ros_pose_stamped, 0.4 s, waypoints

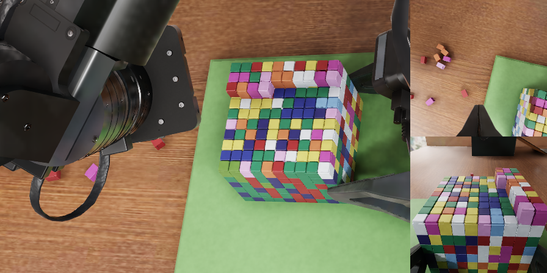R 326 10 28, -2 99 -14, 100 2 0, 81. L 329 141 107, 50 23 -83, 28 -95 -9, 0. Camera 25 -203 698, 37 41 -83, 18 -91 -37
right_pose: {position: {x: 0.3262, y: 0.0099, z: 0.0280}, orientation: {x: -0.527, y: -0.539, z: -0.459, w: 0.471}}
right_gripper: {position: 0.0806}
left_pose: {position: {x: 0.3287, y: 0.1408, z: 0.1067}, orientation: {x: -0.950, y: -0.124, z: -0.275, w: 0.084}}
left_gripper: {position: 0.0000}

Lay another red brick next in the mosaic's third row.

right_pose: {position: {x: 0.3264, y: 0.0099, z: 0.0283}, orientation: {x: -0.527, y: -0.539, z: -0.459, w: 0.471}}
right_gripper: {position: 0.0784}
left_pose: {position: {x: 0.3398, y: 0.1619, z: 0.0925}, orientation: {x: -0.964, y: -0.254, z: -0.074, w: 0.016}}
